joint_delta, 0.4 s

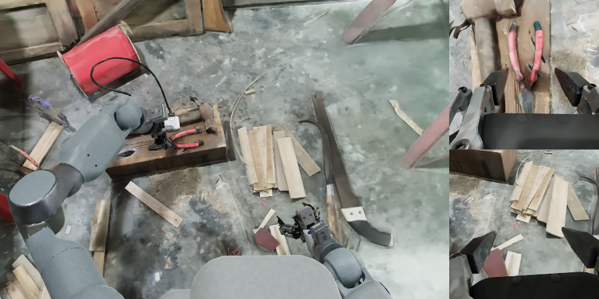R joints -92 55 15 111 17 -24 0, 355 -177 172, 67 29 -69, 44 -90 5, 91. L joints -1 -53 60 -54 -23 13 49, 603 193 183, 16 -36 -92, -98 -16 -11, 64. Camera 51 42 1441, 37 -1 -93, -1 -100 1

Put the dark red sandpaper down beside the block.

R554453382416424508419487 L594628455302466364442512
